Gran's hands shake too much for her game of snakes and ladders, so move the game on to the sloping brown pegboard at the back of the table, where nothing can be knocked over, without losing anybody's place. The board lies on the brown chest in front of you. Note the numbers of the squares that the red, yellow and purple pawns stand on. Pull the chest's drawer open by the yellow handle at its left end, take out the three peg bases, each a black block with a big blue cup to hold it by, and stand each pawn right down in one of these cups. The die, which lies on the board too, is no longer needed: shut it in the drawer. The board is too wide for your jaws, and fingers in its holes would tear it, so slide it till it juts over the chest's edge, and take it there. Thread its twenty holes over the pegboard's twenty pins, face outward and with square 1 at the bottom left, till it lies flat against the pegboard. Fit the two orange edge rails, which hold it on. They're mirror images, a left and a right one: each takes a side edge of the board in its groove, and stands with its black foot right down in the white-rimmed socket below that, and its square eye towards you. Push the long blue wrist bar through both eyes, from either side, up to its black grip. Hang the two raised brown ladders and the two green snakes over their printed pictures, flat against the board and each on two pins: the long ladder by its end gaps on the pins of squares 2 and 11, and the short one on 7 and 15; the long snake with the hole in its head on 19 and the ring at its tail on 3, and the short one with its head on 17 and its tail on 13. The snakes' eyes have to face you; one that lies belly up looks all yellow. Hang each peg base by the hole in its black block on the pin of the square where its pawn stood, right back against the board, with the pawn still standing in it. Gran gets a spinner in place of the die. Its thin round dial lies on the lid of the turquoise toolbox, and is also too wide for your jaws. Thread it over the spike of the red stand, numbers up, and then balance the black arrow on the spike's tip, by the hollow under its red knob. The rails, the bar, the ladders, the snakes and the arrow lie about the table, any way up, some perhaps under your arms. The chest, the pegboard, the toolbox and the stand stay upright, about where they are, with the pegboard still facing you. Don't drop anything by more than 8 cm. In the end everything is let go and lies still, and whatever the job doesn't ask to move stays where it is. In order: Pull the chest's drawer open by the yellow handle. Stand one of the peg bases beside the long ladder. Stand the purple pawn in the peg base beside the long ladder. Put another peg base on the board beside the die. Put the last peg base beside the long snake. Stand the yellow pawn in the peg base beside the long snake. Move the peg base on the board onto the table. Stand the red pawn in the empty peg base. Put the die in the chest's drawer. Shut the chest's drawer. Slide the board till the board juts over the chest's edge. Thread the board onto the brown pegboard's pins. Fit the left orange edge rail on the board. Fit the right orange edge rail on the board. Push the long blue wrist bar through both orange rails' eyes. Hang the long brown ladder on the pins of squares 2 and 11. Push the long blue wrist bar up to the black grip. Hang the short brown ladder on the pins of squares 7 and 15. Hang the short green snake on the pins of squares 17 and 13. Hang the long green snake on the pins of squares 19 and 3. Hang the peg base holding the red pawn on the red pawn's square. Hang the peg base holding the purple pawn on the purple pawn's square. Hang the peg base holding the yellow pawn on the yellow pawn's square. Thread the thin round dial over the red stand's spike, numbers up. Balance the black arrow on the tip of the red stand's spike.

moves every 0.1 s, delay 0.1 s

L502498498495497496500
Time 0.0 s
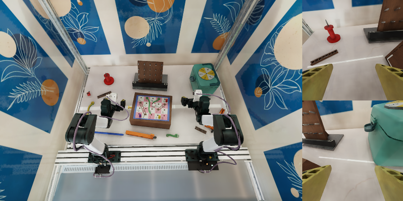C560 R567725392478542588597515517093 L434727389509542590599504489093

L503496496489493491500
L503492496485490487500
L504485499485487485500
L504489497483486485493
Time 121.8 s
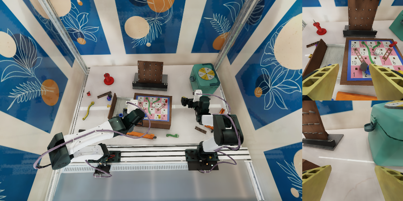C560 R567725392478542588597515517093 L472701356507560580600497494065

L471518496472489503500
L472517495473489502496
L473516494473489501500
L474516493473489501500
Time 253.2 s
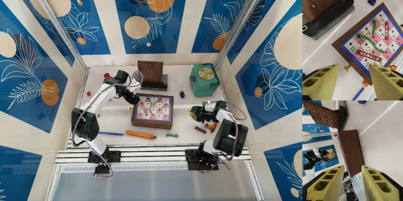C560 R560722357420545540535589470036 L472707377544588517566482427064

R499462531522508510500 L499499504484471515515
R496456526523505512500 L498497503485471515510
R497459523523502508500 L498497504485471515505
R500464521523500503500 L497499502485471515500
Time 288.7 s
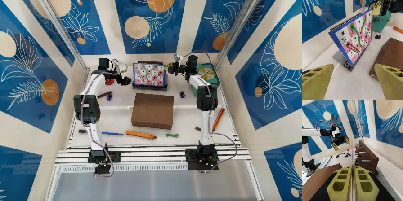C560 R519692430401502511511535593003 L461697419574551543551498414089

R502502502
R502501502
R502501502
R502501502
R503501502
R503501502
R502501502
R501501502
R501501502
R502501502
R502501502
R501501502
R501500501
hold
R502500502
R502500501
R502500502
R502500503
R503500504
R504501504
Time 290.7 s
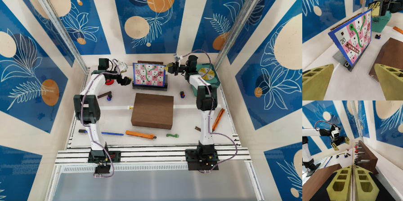C560 R519693431401502511511536593003 L461697419574551543551498414089

R504501504
R505502504
R505501504
R505501503
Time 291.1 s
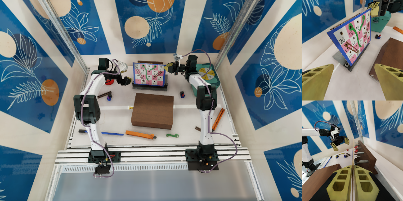C560 R519693432401502511511536593003 L461697419574551543551498414089

R505501502
R505501502
R505501502
R505501502
R505501502
R505501502
R504500502
R503501501
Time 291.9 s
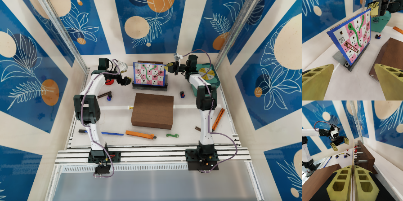C560 R520693432401502512512536593003 L461697419574551543551498414089

hold
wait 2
R500501501
R500501502
R500501503
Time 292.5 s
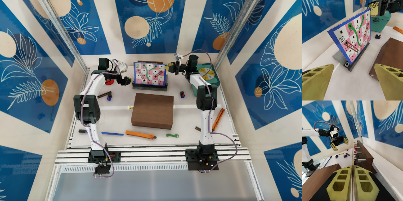C560 R520693433401502512512536593003 L461697419574551543551498414089

R500500504
R501500504
R501500504
R501501503
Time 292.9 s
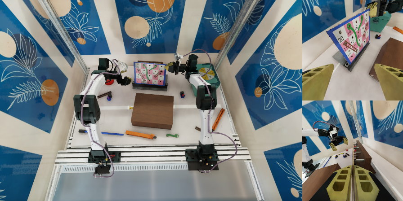C560 R520693434401502512512536593003 L461697419574551543551498414089

R501501503
R501500502
hold
hold
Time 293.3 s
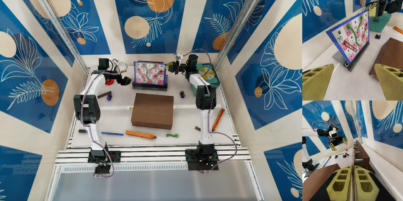C560 R520694435401502512512536593003 L461697419574551543551498414089

hold
R501500502
R501501503
R501501504
R501502504
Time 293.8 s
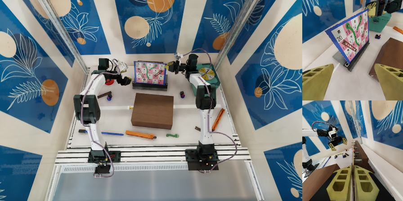C560 R521694435401502513512536593003 L461697419574551543551498414089

R500502504
R500502504
R500502503
R500502503500498500498
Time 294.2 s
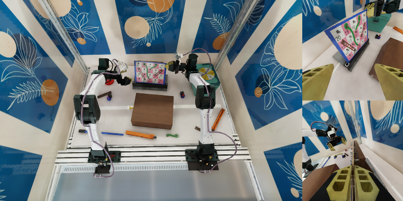C560 R521694437401502513513536593003 L461697419574551543551498414089

R501501502
hold
hold
hold
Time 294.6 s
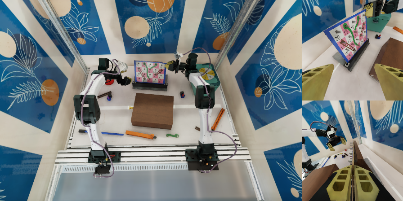C560 R521695438401502512512536593003 L461697419574551543551498414089

hold
hold
hold
hold
hold
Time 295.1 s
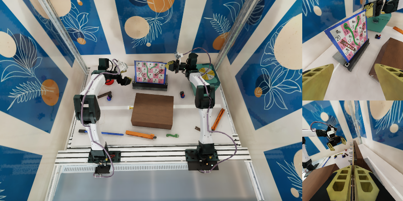C560 R521695438401502512512536592003 L461697419574551543551498414089

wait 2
R499501500
R499501501501499501498
R499502502
R499501503501498501498
R500501504
R499502504
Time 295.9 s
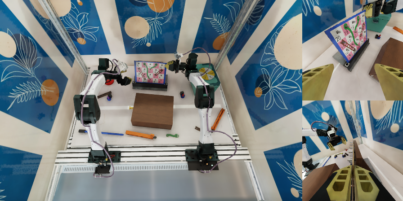C560 R521695439401501510510536593003 L461697419574551543551498414089

R499501503500498501498
R500502503
R500502502
R500501501
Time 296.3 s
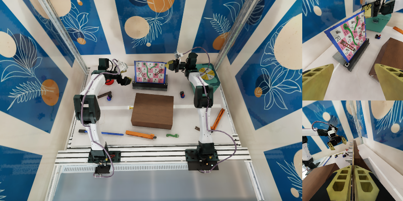C560 R521696440400501508508536593003 L461697419574551543551498414089

hold
hold
R499501501500500501530
R499501501501500501530
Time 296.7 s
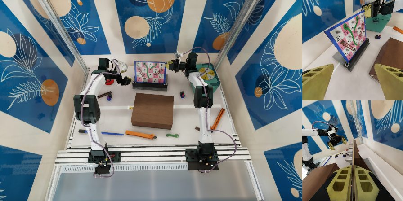C560 R521696440400501508508536593008 L461697419574551543551498414089

R499501501501500500519
R499499500
hold
hold
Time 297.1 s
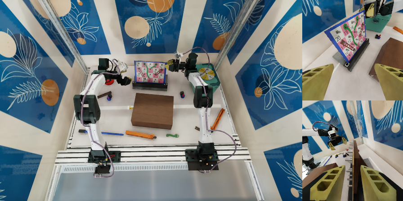C560 R521696440400500507507536593032 L461697419574551543551498414089

R506496503502502500500
R512492506503503500500
R517485508505504500500
R520481509506505500500
R518474507506506500500
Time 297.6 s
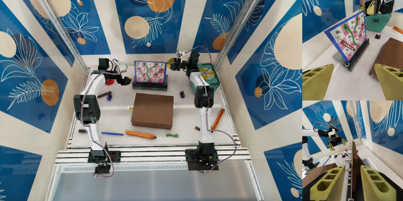C560 R524694441400500509508534594032 L461697419574551543551498414089

R514467504506507501500
R512455501506511501500
R512440498507516501500
R517433488504521500500
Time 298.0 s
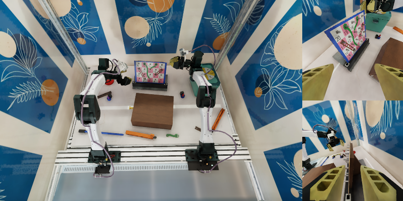C560 R530690443401500515514532594032 L461697419574551543551498414089

R522432480502525499500
R527453473497524496500
R530477472493522494500
R526497479491518493500
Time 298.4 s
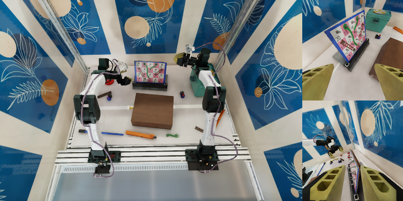C560 R536674436405501532531532589032 L461697419574551543551498414089

R527511479487517492500
R528516476485516491500
R523511477488513492500
R525506474489513491500
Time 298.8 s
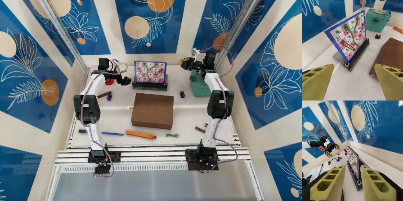C560 R545678430411513545546543578032 L461697419574551543551498414089

R527507471488514490500
R522507473489512492500
R525509471488512491505
R527512470486513490505
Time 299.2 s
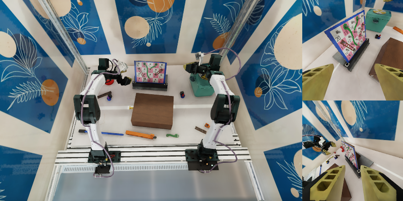C560 R553681424418524552557548567033 L461697419574551543551498414089

R522512472488511491500
R525512470487512491500
R527514467486512490500
R522511471488510491500
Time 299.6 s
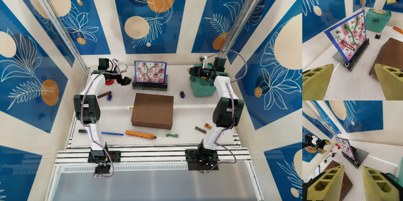C560 R561686418426537556567553553036 L461697419574551543551498414089

R524512469487511491500
R525514466485511490500
R521512469487509491500
R524513467486510491500
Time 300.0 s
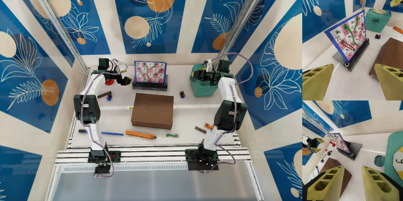C560 R568690413434548557574554539036 L461697419574551543551498414089

R526515465485511490500
R521511468488509491500
R523512466487510490506
R525514464485511490506
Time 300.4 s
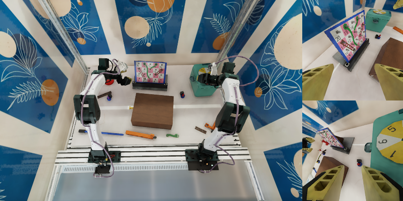C560 R578695406445562556582554522038 L461697419574551543551498414089

R520512467487509491500
R523514465485510491500
R525516463484510490500
R520513467486508492500
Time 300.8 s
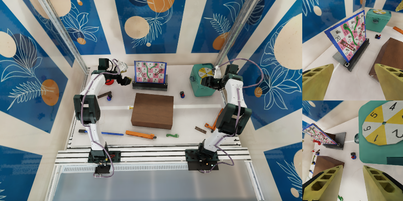C560 R586699399455572552586550506042 L461697419574551543551498414089

R523513465485509491500
R525514462484510490500
R520511467486508491500
R523513465485510491500
